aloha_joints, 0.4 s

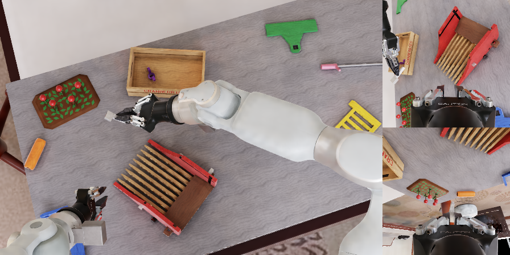R joints 42 63 -93 77 -81 8 22, 635 81 264, 31 77 -56, -90 43 9, 10. L joints -97 -56 141 -125 -60 4 7, 455 152 267, 45 -34 -83, -85 13 -51, 23. Camera 164 15 1458, 32 -8 -95, -25 -97 0
[-1.700, -0.985, 2.453, -2.184, -1.045, 0.076, 0.128, 0.23, 0.726, 1.093, -1.629, 1.341, -1.412, 0.147, 0.385, 0.10]

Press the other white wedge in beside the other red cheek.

[-1.764, -0.943, 2.548, -2.190, -0.851, -0.015, 0.104, 0.24, 0.699, 1.116, -1.602, 1.372, -1.435, 0.062, 0.407, 0.00]
